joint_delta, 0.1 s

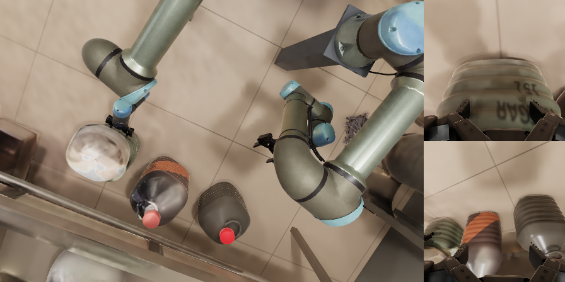R joints 256 -6 127 -255 -99 9, -479 -282 458, -62 30 -72, -43 -90 0, 87. L joints 253 26 50 -202 -85 -8, -731 360 148, -58 7 -81, -12 -99 0, 87. Camera -314 85 1531, -18 -14 -97, 43 -90 5

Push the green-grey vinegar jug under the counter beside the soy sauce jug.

R500500500500500500501 L501493496499501501499
